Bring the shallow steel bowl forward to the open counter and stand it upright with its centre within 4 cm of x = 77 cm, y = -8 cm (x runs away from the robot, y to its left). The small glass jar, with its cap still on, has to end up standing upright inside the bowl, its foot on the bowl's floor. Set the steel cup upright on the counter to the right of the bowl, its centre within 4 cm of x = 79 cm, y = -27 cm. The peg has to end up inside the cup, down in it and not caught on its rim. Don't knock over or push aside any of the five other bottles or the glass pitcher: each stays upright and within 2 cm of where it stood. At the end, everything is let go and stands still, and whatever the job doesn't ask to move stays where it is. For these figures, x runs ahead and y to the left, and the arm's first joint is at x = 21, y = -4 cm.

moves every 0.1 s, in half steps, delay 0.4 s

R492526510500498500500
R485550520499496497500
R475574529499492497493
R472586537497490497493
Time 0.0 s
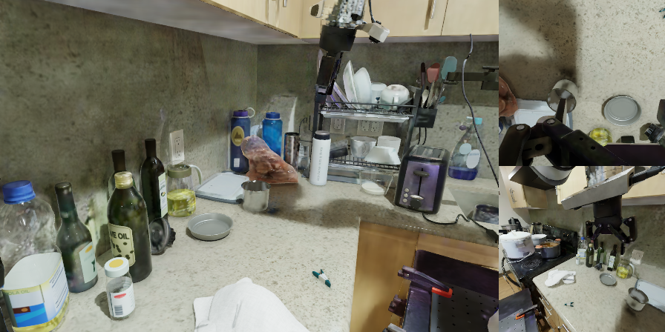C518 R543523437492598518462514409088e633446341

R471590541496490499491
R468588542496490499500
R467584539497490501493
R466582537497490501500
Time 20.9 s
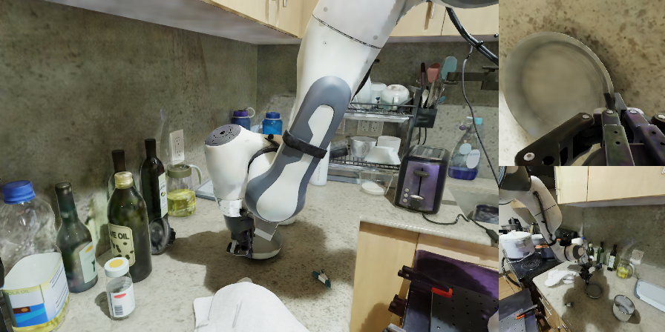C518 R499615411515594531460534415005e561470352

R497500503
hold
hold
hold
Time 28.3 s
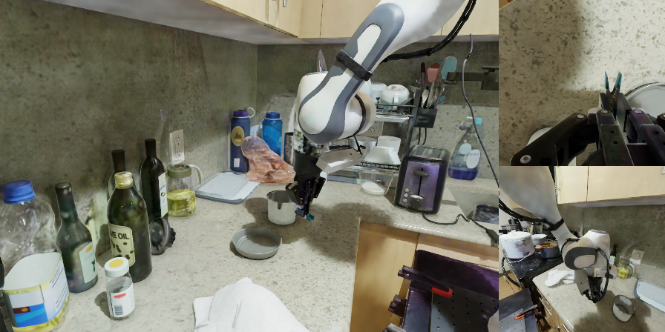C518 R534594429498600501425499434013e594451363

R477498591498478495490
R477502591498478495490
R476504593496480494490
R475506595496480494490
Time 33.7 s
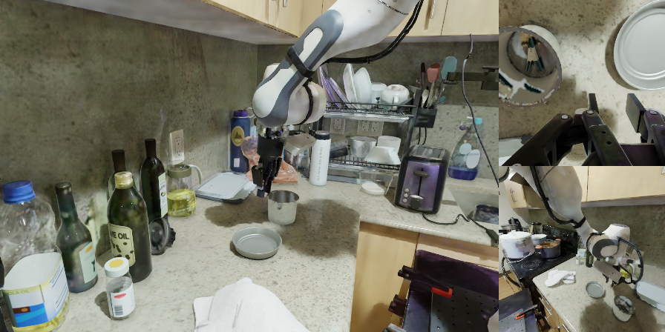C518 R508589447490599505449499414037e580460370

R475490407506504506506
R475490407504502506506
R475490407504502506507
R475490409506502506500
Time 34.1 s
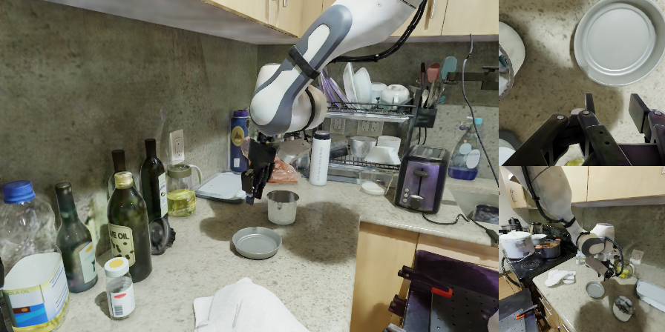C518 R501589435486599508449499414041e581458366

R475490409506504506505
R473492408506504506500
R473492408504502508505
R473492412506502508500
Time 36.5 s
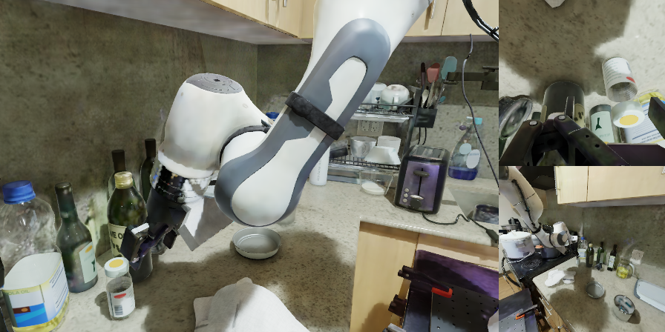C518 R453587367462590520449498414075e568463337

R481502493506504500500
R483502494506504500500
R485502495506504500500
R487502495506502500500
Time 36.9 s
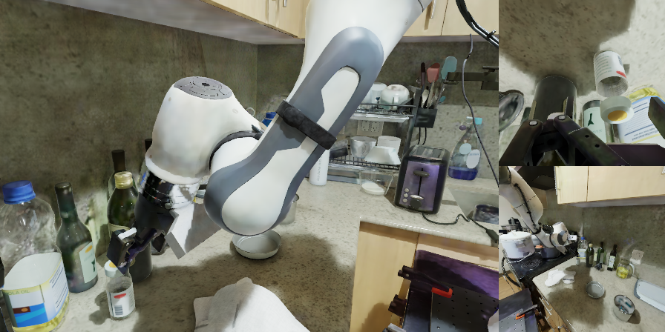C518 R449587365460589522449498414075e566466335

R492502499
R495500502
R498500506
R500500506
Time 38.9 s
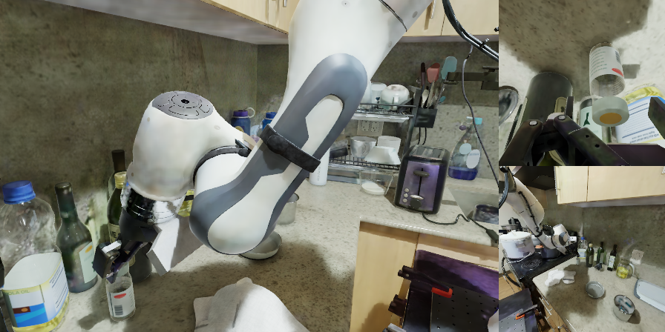C518 R444592365461588526448503415075e561471332

R477524500494500506500
R479522499494500506500
R482520498494500506500
R482520498492500504500
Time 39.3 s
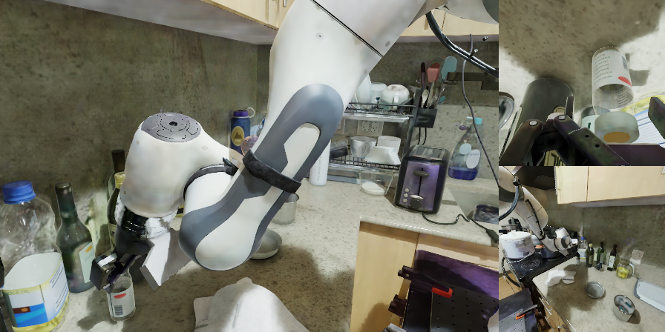C518 R441599367462588527448504415075e556477332

R482520498492500504500
R481520500494500504500
R483520500494498504500
R486516497494498504500
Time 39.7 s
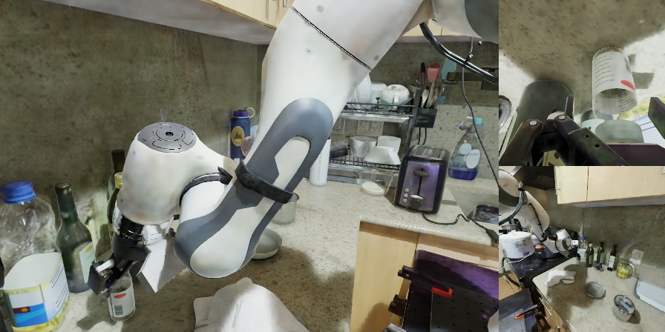C518 R439602368462588527448504415075e554480332

R487510495494498506500
R489506494494498506500
R489502494492498506500
R491502495492500504500
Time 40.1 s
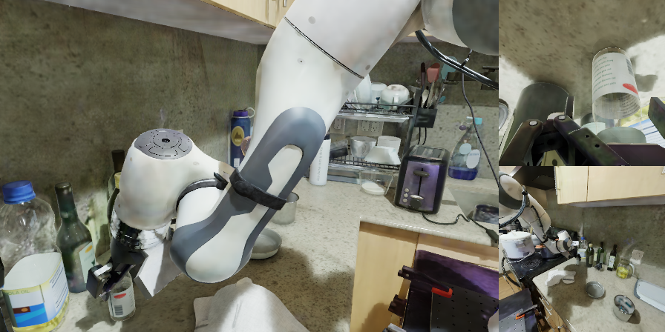C518 R438604368462588528447504415075e553482333

R491502495492500504500
R495500496
R497500497
hold
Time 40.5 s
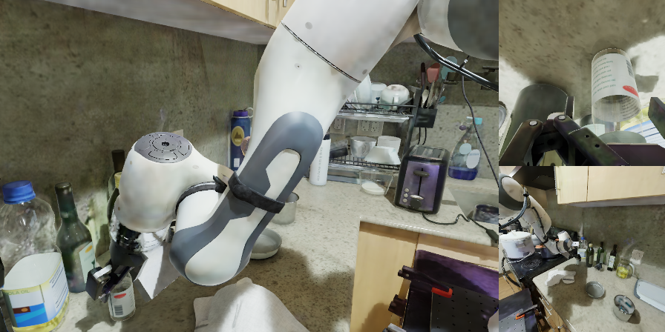C518 R437605368462588527447503415075e552482333

hold
hold
hold
hold
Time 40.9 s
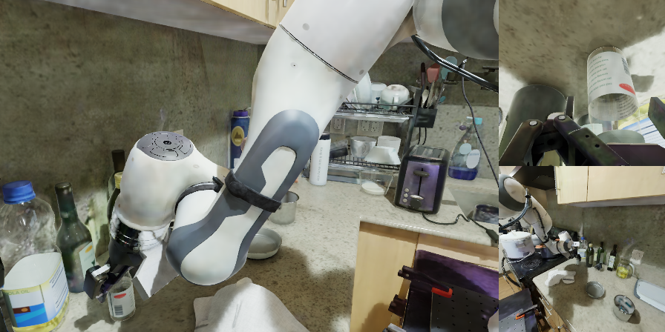C518 R436605368460588525447500415075e552483335

hold
R502498501502500501460
R502498501502500501460
R502500501502500501460
R502500501500500500460
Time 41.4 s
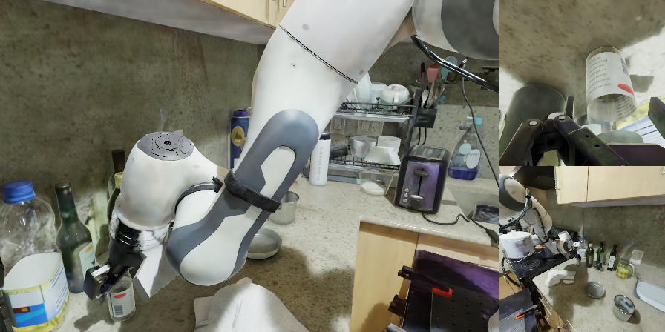C518 R436605368460588524448500415075e552483335

R502500501500500500460
R504500501500500500460
R515468499500500500460
R528438499500500500460
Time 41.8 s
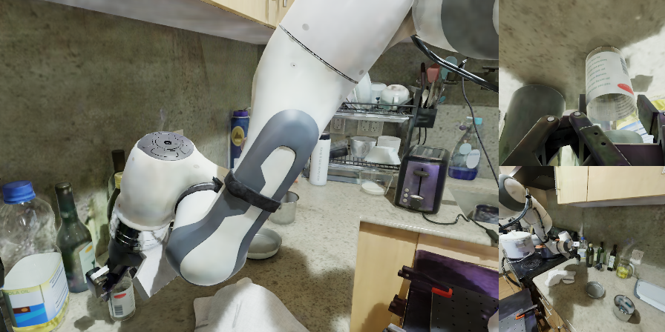C518 R436605368460588524448500415050e552483335

R547422510500504500490
R567414521501510498490
R584432538499514497490
R594452548499518496490
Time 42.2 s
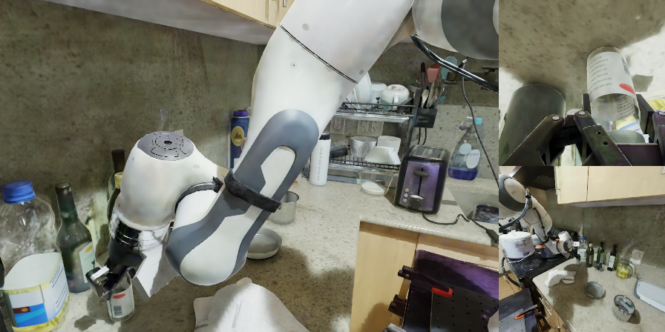C518 R436605368460588524448500415047e552482335

R598472553498522495490
R595482555497522497490
R592484553496522499490
R587484554497520501490
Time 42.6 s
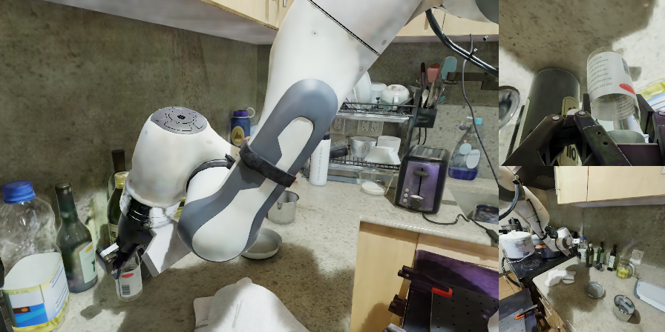C518 R441595372459587527445500417047e557475334

R583484552497520501490
R583484552497520501490
R582482550497520501490
R580482549497520501490
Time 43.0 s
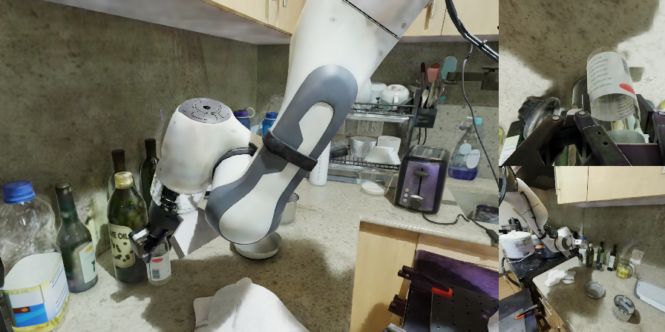C518 R453594382464588531437501423047e562470334

R580482549497520503490
R578484549497520503490
R578484549495518502490
R578484549495518502490
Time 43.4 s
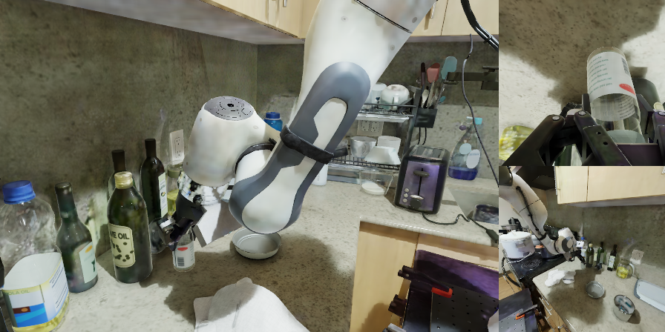C518 R463594392468588535429502429047e564467335

R576484548495518502490
R576484550497520503490
R575484547497520503490
R573486547497520503490
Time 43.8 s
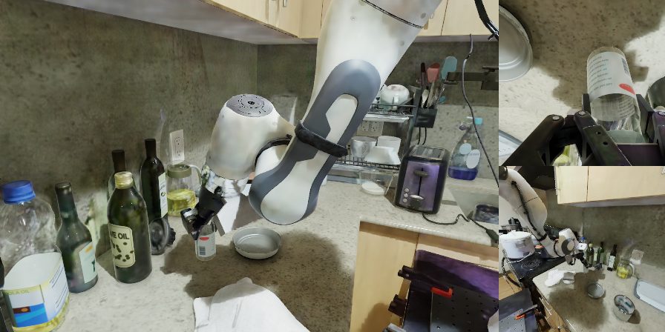C518 R474594402471588538423502437047e567465336

R571488544495518502490
R571488546495518502490
R570488548494520504490
R569488550496520505490
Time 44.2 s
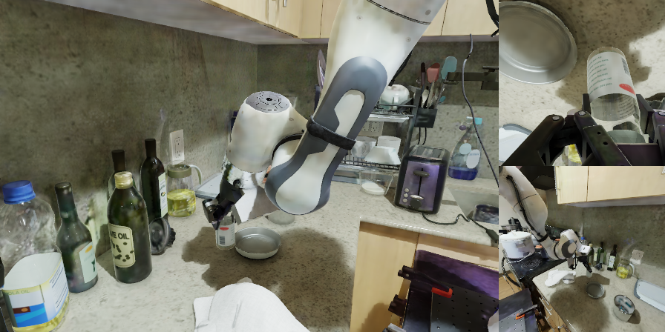C518 R485593412475588541417502444047e569463337

R550490532496514505490
R542504525494512504490
R533516520494512504490
R524516515494510504490
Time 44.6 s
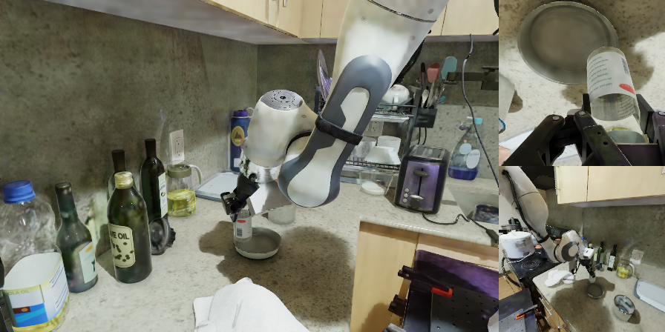C518 R495593421480588543412503452047e570462339

R514524507496506505490
R506528502496504505490
R503532499498504506490
R500526500
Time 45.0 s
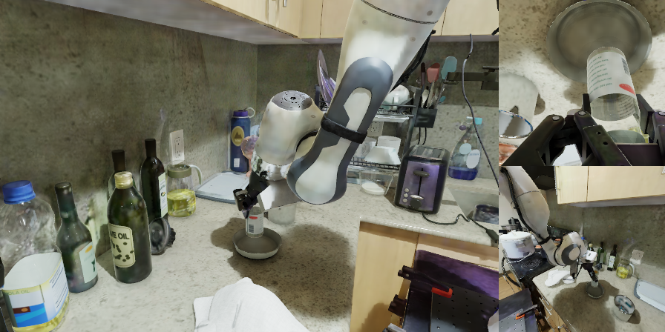C518 R502594426482588544409503458047e570462341

R497522501
R496522501
R496522501
R495522502
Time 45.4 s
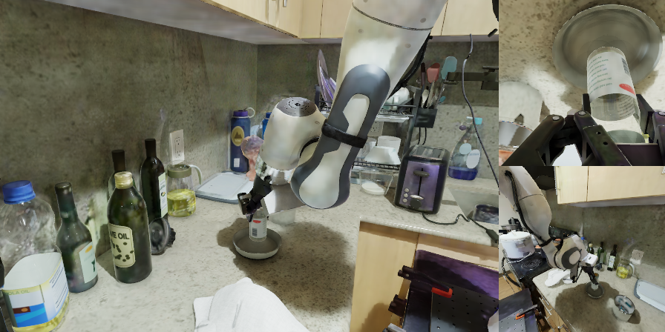C518 R504597427482588544409502459047e569463343

R494522504
R492518504
R492512504
R490506505
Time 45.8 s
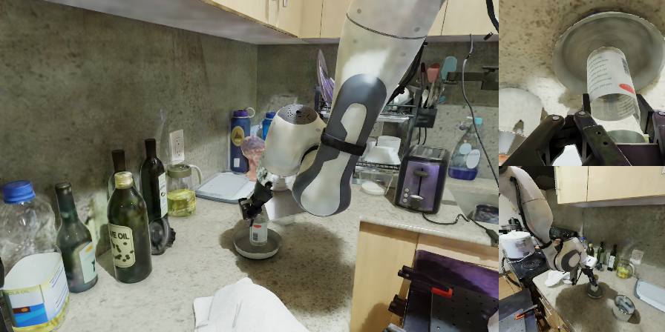C518 R505601427482588544409502459047e567464344

R488502504
R488502504
R488502504
R490502503
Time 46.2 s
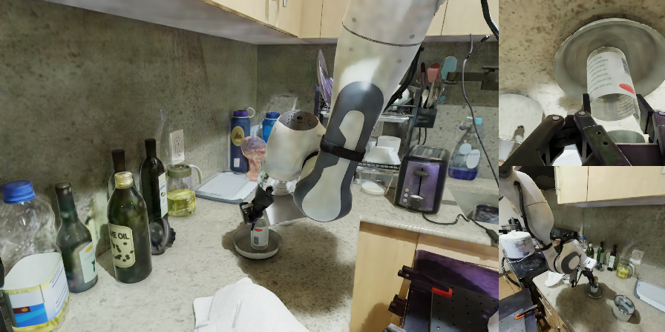C518 R505603427482588544409502459047e565466344

R494500504
hold
hold
hold
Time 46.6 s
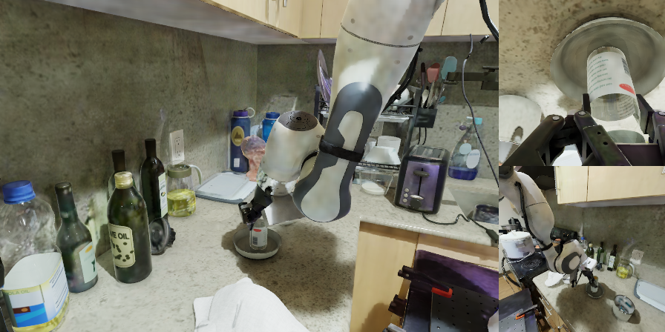C518 R504603427481588543409501460047e565466345

hold
hold
R501502498498500499531
R501504498498500499531
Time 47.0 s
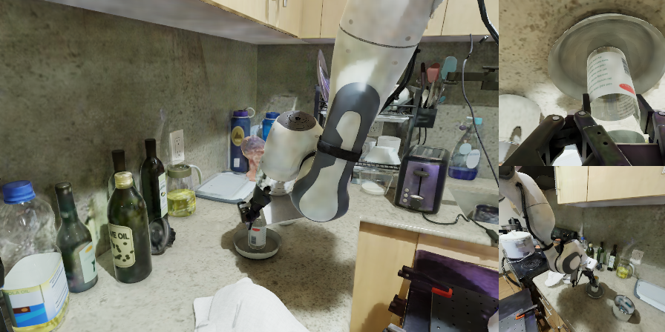C518 R504603427481588544408500460047e565466345

R501502498500500500531
R503500499501500498524
R507476486501498498517
R514452473501500498508
R520428462
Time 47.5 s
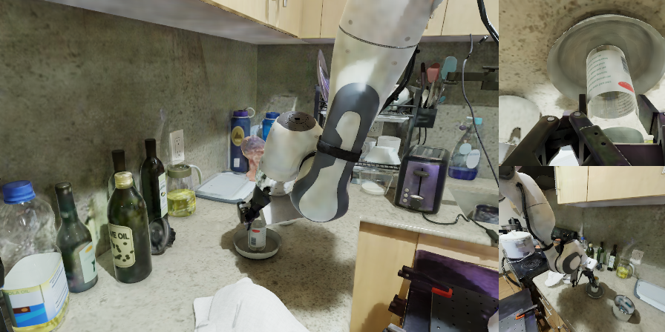C518 R503603427481588543408500460058e565466345

R529416447
R536412440492500497500
R539414442491502497500
R541416451489502496510
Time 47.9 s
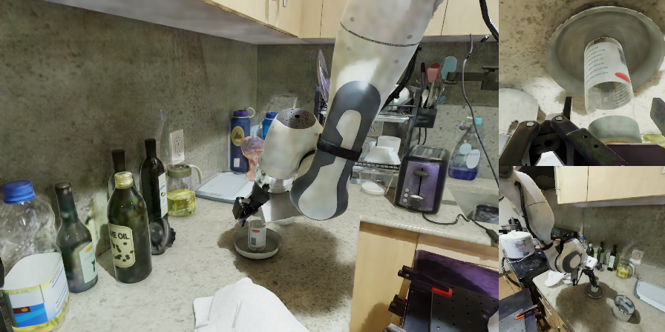C518 R502600428480587545409500460078e566465343

R539420456487500495510
R532452463487498495507
R528484468487496495500
R528510476489496494500
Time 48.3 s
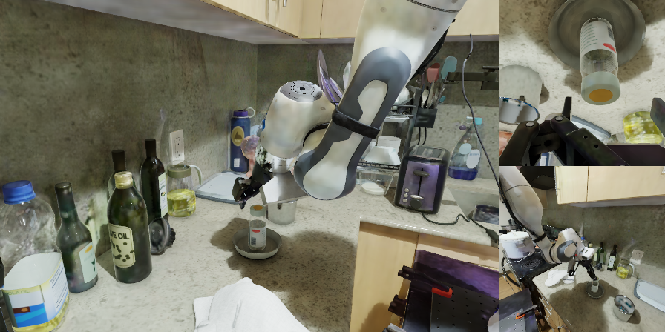C518 R503585424480585548408501460080e576459334

R527516482492496493500
R522514485492494493500
R520512486494494494500
R513508486493496495500
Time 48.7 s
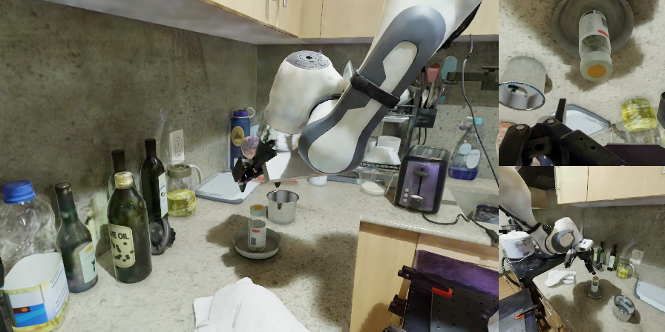C518 R504575421479586547408499462088e585454331

R508506490494498498500
R503502492
hold
hold
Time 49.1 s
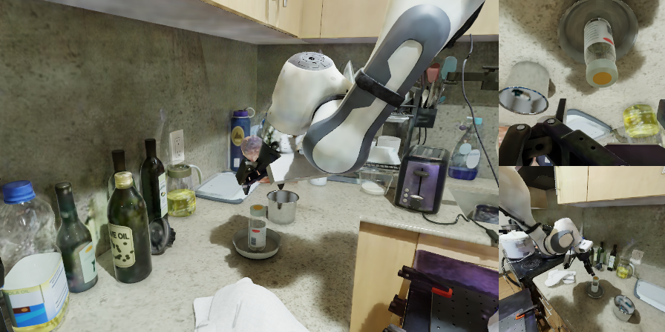C518 R506576420481587545408500461088e587453332

hold
hold
R501498504
R501498504
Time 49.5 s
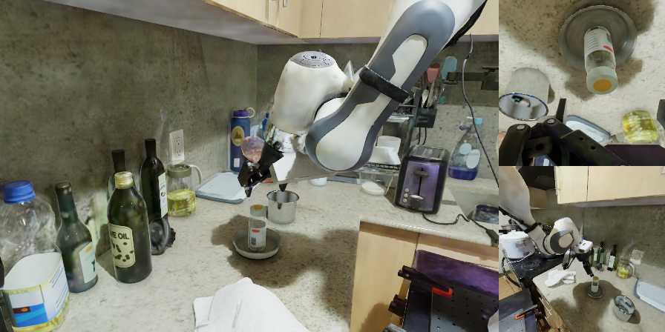C518 R507577419481588543408499460088e588452334

R501498504
hold
hold
hold
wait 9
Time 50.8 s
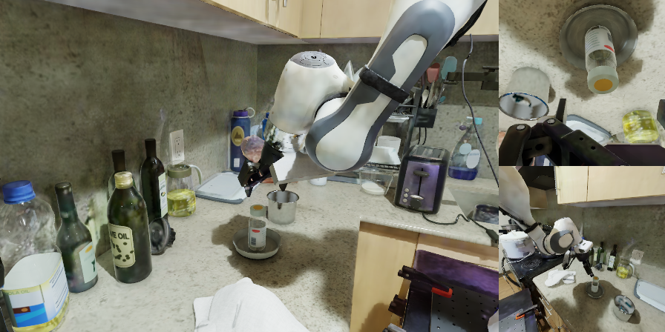C518 R507577419481588543408500460088e588452334

hold
hold
hold
hold
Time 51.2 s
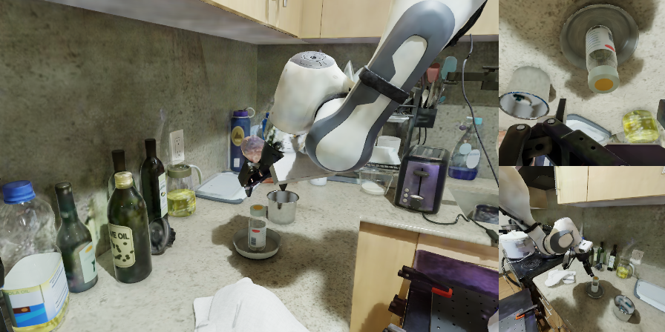C518 R507577419481588543408500460088e588452333

done
